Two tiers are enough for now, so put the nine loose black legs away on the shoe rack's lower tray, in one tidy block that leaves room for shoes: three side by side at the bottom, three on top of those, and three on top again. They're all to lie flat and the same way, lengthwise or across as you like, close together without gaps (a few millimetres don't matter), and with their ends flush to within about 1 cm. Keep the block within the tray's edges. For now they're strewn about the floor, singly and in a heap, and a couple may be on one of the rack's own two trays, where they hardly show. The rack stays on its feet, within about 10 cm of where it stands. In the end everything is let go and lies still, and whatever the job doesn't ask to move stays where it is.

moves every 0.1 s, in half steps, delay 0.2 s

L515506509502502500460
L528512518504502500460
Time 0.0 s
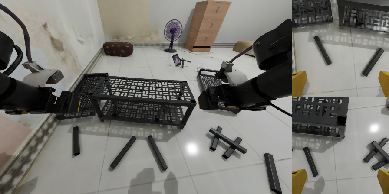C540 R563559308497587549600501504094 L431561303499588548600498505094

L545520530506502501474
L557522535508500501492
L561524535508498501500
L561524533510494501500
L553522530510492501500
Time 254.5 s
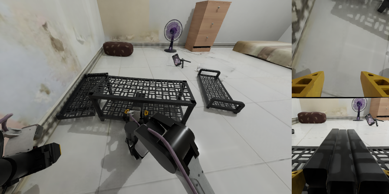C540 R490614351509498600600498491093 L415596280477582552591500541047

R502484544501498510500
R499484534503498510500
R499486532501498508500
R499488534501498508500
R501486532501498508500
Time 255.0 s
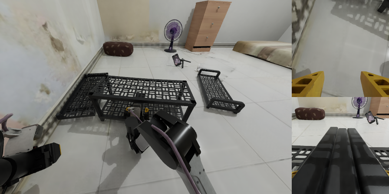C540 R491614356510501599599497490093 L415596280477582552591500541047

R501484532501498510500
R501488532501498508500
R501484532503498510500
R500484530501498510500
R500486526501498508500
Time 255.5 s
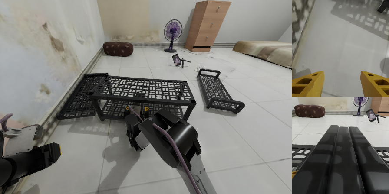C540 R491615359510503599599497490093 L415596280477582552591500541047

R500484522503498508500
R502482520505500510500
R502482520505500508500
R502482520505500508500
R502482520505500508500
R502482520505500508500
R502482520505500508500
R501488516503500508500
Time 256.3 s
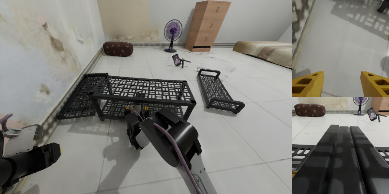C540 R491615360509504599600497491093 L415596280477582552591500541047

R501494510
R498500504
hold
hold
hold
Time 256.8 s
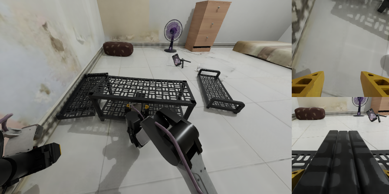C540 R491613361510503599600500490093 L415596280477582552591500541047

hold
R500498496502498500500
R499494488504500500500
R500496478
R499502468504500496500
R502508452
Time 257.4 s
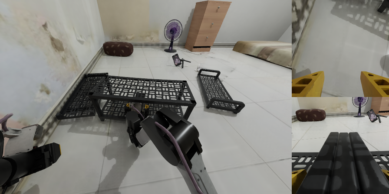C540 R491612362509501600600503491093 L415596280477582552591500541047

R497512438497500492500
R492506422493500493500
R493488416496502496500
R497480414
R501486416498506500500
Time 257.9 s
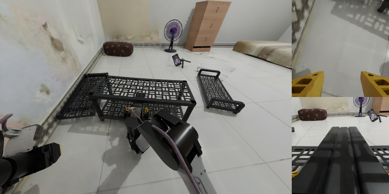C540 R490613352507502600600501493093 L415596280477582552591500541047

R505498435496506498500
R507502443494506499500
R510504449494506499500
R508504449494504500500
R507504457494504500500
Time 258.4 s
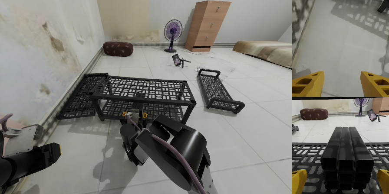C540 R488611341508504600600501492093 L415596280477582552591500541047

R507506461496504500500
R509504463496504500500
R509508463
R507506465
R507504469496504498500
